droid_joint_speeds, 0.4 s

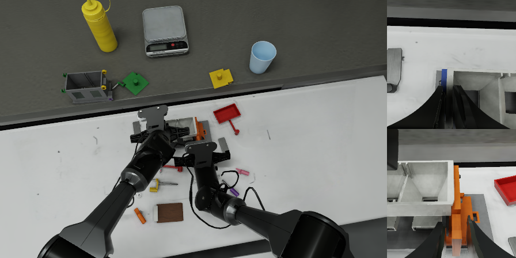R joints 47 117 -59 74 -42 -41, 416 -52 62, 87 0 -50, 0 -100 -1, 17. L joints -37 119 -91 29 39 -54, 463 57 92, 57 0 -82, 0 -100 0, 6. Camera 161 1 794, 38 -5 -92, -14 -99 0

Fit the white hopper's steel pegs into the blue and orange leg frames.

[0.00, -0.48, 0.29, 0.17, 0.24, -0.30, 0.72, 0.00, 0.00, 0.00, 0.00, 0.00, 0.00, 0.79]
